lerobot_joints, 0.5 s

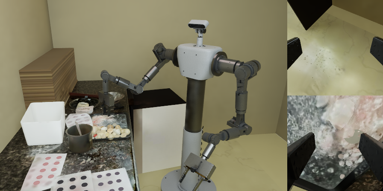R joints 144 -88 -64 -68 -22 117 -28, 554 -454 62, 1 0 -100, 0 -100 0, 59. L joints -81 -89 104 -101 16 45 -20, 564 422 -82, 75 0 -66, -1 -100 -1, 94. Torso joints 428. Base. Camera 1469 1111 872, -60 -72 -34, -77 64 0
{"right_j1.pos": 143.9, "right_j2.pos": -88.1, "right_j3.pos": -63.9, "right_j4.pos": -67.6, "right_j5.pos": -22.3, "right_j6.pos": 116.5, "right_j7.pos": -28.4, "right_grip.pos": 62, "left_j1.pos": -81.2, "left_j2.pos": -88.8, "left_j3.pos": 104.2, "left_j4.pos": -100.9, "left_j5.pos": 16.3, "left_j6.pos": 45.2, "left_j7.pos": -19.5, "left_grip.pos": 100, "t1.pos": 428.0, "forward.pos": 0.0, "left.pos": 0.0, "turn_left.pos": 0.0}

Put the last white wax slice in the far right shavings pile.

{"right_j1.pos": 143.0, "right_j2.pos": -98.2, "right_j3.pos": -67.0, "right_j4.pos": -64.1, "right_j5.pos": -25.1, "right_j6.pos": 111.5, "right_j7.pos": -17.9, "right_grip.pos": 63, "left_j1.pos": -81.2, "left_j2.pos": -88.8, "left_j3.pos": 104.2, "left_j4.pos": -100.9, "left_j5.pos": 16.3, "left_j6.pos": 45.2, "left_j7.pos": -19.5, "left_grip.pos": 100, "t1.pos": 428.0, "forward.pos": 0.1, "left.pos": 0.1, "turn_left.pos": 0.0}
